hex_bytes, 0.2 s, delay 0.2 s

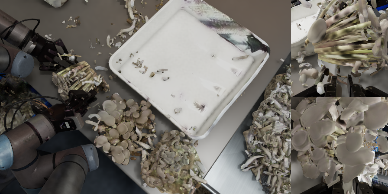R -185 707 251, 59 47 66, 21 -88 43, 21. L -295 764 391, 69 68 -25, -61 36 -70, 22. Camera 808, -1 94 33, 100 1 0

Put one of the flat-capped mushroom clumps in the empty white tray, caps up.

81E7F680E7FC806802C3081E80280B800800800C15
